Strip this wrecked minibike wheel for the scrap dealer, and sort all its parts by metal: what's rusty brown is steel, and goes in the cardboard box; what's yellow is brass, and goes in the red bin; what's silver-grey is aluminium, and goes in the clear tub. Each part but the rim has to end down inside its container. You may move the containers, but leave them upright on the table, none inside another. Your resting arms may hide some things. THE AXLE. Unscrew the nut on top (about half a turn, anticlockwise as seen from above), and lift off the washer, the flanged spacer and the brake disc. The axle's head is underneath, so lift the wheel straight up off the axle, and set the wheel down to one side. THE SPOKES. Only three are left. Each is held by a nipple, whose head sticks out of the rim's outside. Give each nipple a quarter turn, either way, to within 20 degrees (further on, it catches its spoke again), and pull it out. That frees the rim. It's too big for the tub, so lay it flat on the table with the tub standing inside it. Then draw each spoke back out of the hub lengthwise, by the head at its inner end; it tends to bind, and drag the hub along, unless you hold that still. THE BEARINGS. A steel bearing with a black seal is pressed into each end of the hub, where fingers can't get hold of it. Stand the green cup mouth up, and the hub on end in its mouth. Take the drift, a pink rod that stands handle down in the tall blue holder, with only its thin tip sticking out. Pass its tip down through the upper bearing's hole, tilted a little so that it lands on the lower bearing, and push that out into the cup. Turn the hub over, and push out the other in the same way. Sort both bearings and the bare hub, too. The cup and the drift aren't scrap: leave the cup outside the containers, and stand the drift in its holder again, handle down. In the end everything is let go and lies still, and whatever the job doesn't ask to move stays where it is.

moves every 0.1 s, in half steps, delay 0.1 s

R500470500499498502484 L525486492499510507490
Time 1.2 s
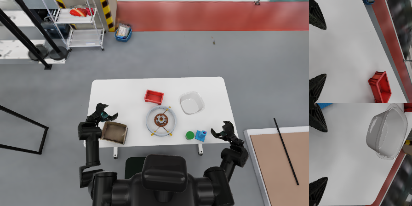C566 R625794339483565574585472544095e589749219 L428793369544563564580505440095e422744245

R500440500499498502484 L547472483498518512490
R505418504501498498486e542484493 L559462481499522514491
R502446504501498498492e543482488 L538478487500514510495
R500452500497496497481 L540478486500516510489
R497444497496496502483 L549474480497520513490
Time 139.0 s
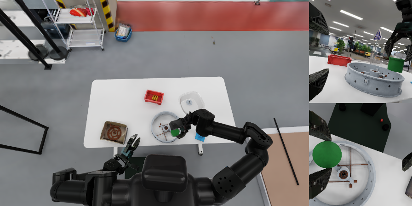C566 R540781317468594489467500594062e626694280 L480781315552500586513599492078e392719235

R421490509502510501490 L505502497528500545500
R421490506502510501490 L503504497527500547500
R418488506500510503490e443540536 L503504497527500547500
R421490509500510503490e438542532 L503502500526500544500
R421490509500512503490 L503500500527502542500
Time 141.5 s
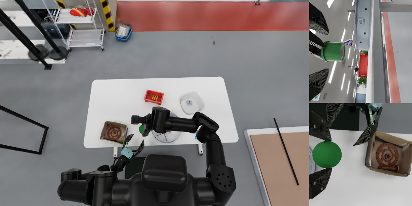C566 R484779322466594499497500600062e575713301 L480782314552501585415503552078e398726236

R499490507
R499492507
R497494503
R499496502
hold
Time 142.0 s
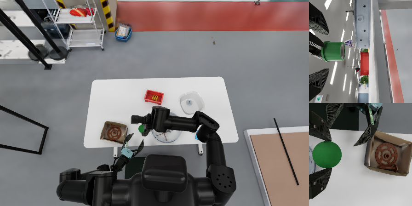C566 R484778322466594499497500600062e575712302 L480781315552501586414500552078e397725236

hold
hold
hold
L513502518
L521502535
L516498531
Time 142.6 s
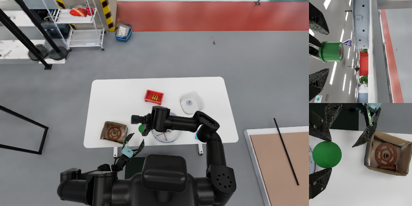C566 R484778322466594500497500600062e575711302 L482782317551501586414501551078e398726236

L510498526
L511502524
L513500526
L506500518
L504500514
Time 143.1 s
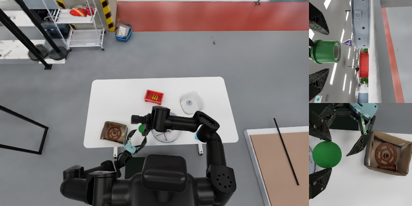C566 R484778322466594500497500600062e575711302 L485782322551501586414500551078e400728239

L506500515
L507498516
L507498516
L507500516
L504500514
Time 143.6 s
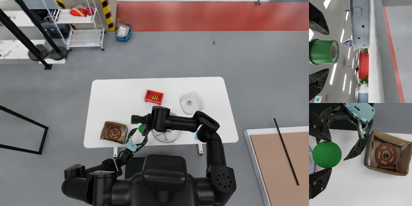C566 R484778322466594500497500600062e575711302 L487782325551501586414500551078e401729240

L499500507502500501460
L497500503502500501460
L499500502500500500460
L497500503500500500460
L497500503500500500460
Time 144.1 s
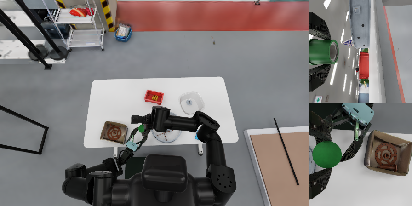C566 R484778322466594500497500600062e575711302 L487782326551500586414500551056e401730240

L499500502500500500460
hold
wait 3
R500502500500502500521
R500500500500502500521
R500500500500500500519
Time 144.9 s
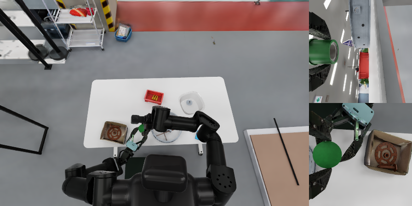C566 R484778323465594500498499600068e575711302 L487782326551501586414500551056e401730241

R501504496498500499510 L503496500
R501504498 L503496500
L503496500
L503496500
L502496501
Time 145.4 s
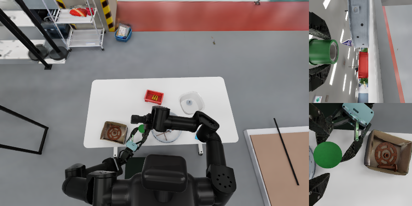C566 R484778323466594500498500600082e575711302 L487782326551501586414500551056e401730241

hold
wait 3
R503470500
R504440501502502501500
R498446506
R523464516505514507495
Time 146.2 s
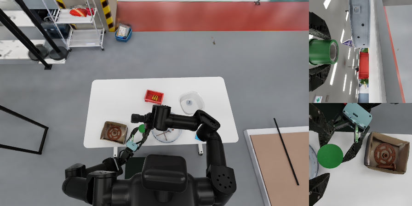C566 R484771323465594500499499600082e577709303 L487782326551500586414500551056e401730241

R553474520506528512495
R548476523505522509500
R547490518504522508493 L500500500484500472490
R556494517506530512494e566530466 L500500500467500445490
R547498515502524510500 L502506494476500463490
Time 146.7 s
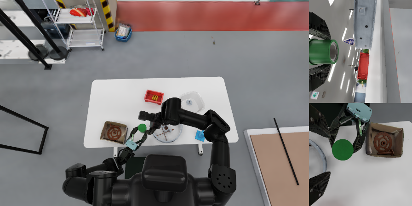C566 R496767328459590514522494597075e588710300 L486781328551500586416522550056e402730240

R547498512502522510493 L503508490474500462490
R555494518506530512494e571516457 L505502494467502443490
R546502513504524508500e564496472 L506502492477500461490
R545506511502524507493 L506502492476500460490
R554504513504532508494 L504502495465500441490
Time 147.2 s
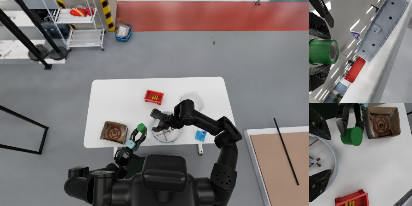C566 R507766331456586527543494590068e603714290 L487782327551500586432561541056e403731239

R567514513501540508491 L503500493458500433490
R559520506499538507493e557502451 L505502491460502435490
R553530501495538503500e543502460 L501496496461500433490
R548538498493540499500 L501496498461500433490
R534546489490538500500 L501494498461500433490
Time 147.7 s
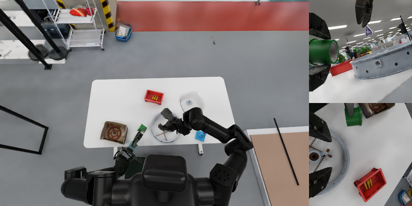C566 R520770335463584540570496572059e614716281 L487783327552501586478597513056e400729238

R528552484488538498500 L498496499460500435490
R524556483485538496500 L498496499461500433490
R518558481484536495500 L498496499463500434490e495494491
R517558483485536496500 L497498500462500436490e498498490
R515558481485538496500 L494500501460498435490
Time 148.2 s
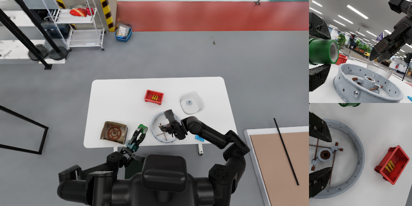C566 R527782333481589542590499543059e613723275 L488782326552500585537590477056e397726237

R508536486490522497500 L494502501460498435490
R498514490496504499500 L496502499460498435490
L498504499460500435490
Re509486508 L498504499461500433490
Re510484510 L498504499461500433490
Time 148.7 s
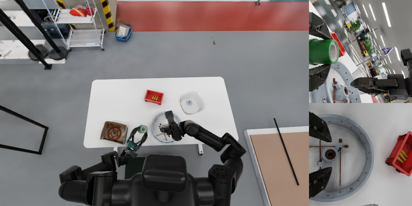C566 R529789330487591539595500531059e611727273 L487781327552500585578540452056e399728237

R503496503 L499506494458500433490
L501532493476500463490
L503552493493500489490e540538486
L503548493e535532485
L501536496
